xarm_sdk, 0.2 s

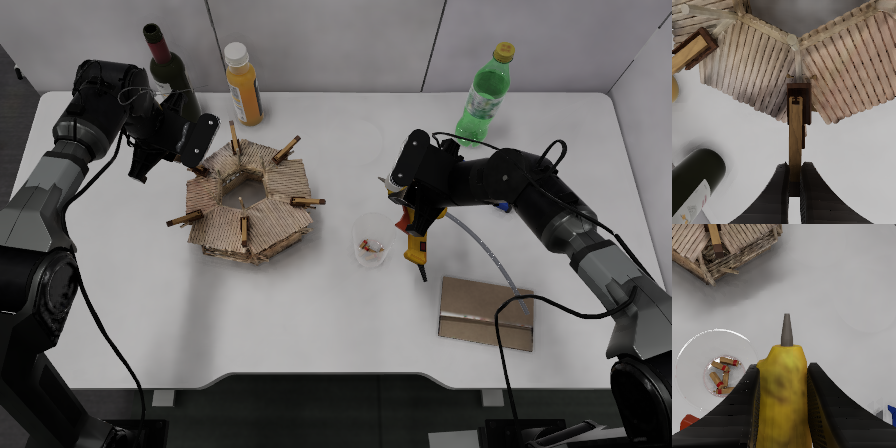R 360 -105 191, 35 51 -79, 91 -40 14, 23. L 434 250 166, 21 -1 -98, -90 39 -20, 6. Camera -5 -8 859, 42 0 -91, 1 -100 0
right.set_servo_cartesian([360.4, -105.3, 191.1, 169.8, -36.8, 72.4])
right.set_gripper_position(197)
left.set_servo_cartesian([434.3, 250.1, 166.1, -168.4, 4.0, -112.5])
left.set_gripper_position(49)

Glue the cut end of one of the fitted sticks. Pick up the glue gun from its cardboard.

right.set_servo_cartesian([360.4, -105.3, 191.3, 169.8, -36.8, 72.3])
right.set_gripper_position(0)
left.set_servo_cartesian([433.6, 250.7, 165.6, -168.6, 4.0, -112.3])
left.set_gripper_position(0)
